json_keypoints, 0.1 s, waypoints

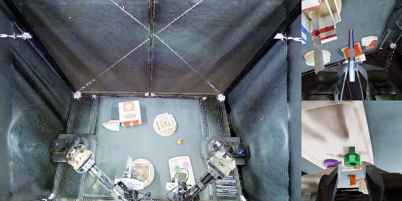R -182 -186 53, 63 -8 -77, 14 99 1, 30. L -142 107 243, 72 14 -68, 10 95 29, 10. Camera -224 9 1256, 44 -1 -90, 1 -100 2
{"right": {"points": [-258.3, -175.9, 145.8, -185.9, -210.3, 53.1, -179.0, -161.0, 53.5]}, "left": {"points": [-228.3, 91.0, 324.8, -140.6, 121.7, 247.4, -143.6, 92.8, 238.4]}}

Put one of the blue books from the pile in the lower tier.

{"right": {"points": [-258.8, -176.3, 146.2, -185.8, -210.0, 53.6, -179.5, -160.6, 54.1]}, "left": {"points": [-246.7, 94.3, 309.3, -166.1, 115.8, 222.4, -167.5, 96.3, 218.6]}}
